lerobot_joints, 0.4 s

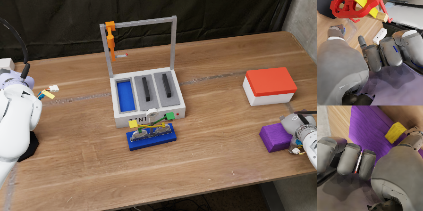R joints -82 -56 -2 -115 -73 -21 35, 445 -469 28, 2 -52 -86, -95 26 -18, 92, tips -77 -107 229, -76 -218 230, -30 -142 132, -9 -145 128, 10 -152 121. L joints 32 55 25 -109 72 13 -56, 627 383 210, 2 53 -85, 96 22 16, 33, tips -57 151 216, -55 194 217, -24 158 120, -4 160 116, 15 165 107. Camera 37 98 885, 59 -13 -79, -22 -98 0
{"right_j1.pos": -81.9, "right_j2.pos": -56.3, "right_j3.pos": -2.0, "right_j4.pos": -115.3, "right_j5.pos": -72.8, "right_j6.pos": -20.7, "right_j7.pos": 34.7, "right_grip.pos": 97, "right_thumb_x.pos": -76.6, "right_thumb_y.pos": -107.0, "right_thumb_z.pos": 229.4, "right_index_x.pos": -75.7, "right_index_y.pos": -217.6, "right_index_z.pos": 229.8, "right_middle_x.pos": -30.1, "right_middle_y.pos": -142.0, "right_middle_z.pos": 132.0, "right_ring_x.pos": -9.4, "right_ring_y.pos": -144.5, "right_ring_z.pos": 128.3, "right_little_x.pos": 9.8, "right_little_y.pos": -151.6, "right_little_z.pos": 120.6, "left_j1.pos": 32.0, "left_j2.pos": 54.8, "left_j3.pos": 25.3, "left_j4.pos": -108.9, "left_j5.pos": 71.5, "left_j6.pos": 13.0, "left_j7.pos": -56.4, "left_grip.pos": 34, "left_thumb_x.pos": -57.1, "left_thumb_y.pos": 151.0, "left_thumb_z.pos": 215.7, "left_index_x.pos": -55.2, "left_index_y.pos": 193.5, "left_index_z.pos": 217.0, "left_middle_x.pos": -24.5, "left_middle_y.pos": 157.6, "left_middle_z.pos": 119.8, "left_ring_x.pos": -3.6, "left_ring_y.pos": 159.6, "left_ring_z.pos": 116.1, "left_little_x.pos": 15.4, "left_little_y.pos": 165.4, "left_little_z.pos": 107.4}

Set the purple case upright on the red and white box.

{"right_j1.pos": -80.9, "right_j2.pos": -56.1, "right_j3.pos": -2.6, "right_j4.pos": -115.4, "right_j5.pos": -72.8, "right_j6.pos": -20.8, "right_j7.pos": 35.7, "right_grip.pos": 49, "right_thumb_x.pos": -74.6, "right_thumb_y.pos": -113.2, "right_thumb_z.pos": 230.9, "right_index_x.pos": -74.2, "right_index_y.pos": -214.0, "right_index_z.pos": 230.8, "right_middle_x.pos": -30.1, "right_middle_y.pos": -142.0, "right_middle_z.pos": 132.0, "right_ring_x.pos": -9.3, "right_ring_y.pos": -144.5, "right_ring_z.pos": 128.3, "right_little_x.pos": 9.8, "right_little_y.pos": -151.6, "right_little_z.pos": 120.6, "left_j1.pos": 58.2, "left_j2.pos": 75.7, "left_j3.pos": 13.9, "left_j4.pos": -126.7, "left_j5.pos": 68.2, "left_j6.pos": 11.1, "left_j7.pos": -32.7, "left_grip.pos": 43, "left_thumb_x.pos": -58.3, "left_thumb_y.pos": 148.5, "left_thumb_z.pos": 216.2, "left_index_x.pos": -56.6, "left_index_y.pos": 197.0, "left_index_z.pos": 217.6, "left_middle_x.pos": -24.5, "left_middle_y.pos": 157.7, "left_middle_z.pos": 119.7, "left_ring_x.pos": -3.6, "left_ring_y.pos": 159.7, "left_ring_z.pos": 116.0, "left_little_x.pos": 15.4, "left_little_y.pos": 165.5, "left_little_z.pos": 107.4}
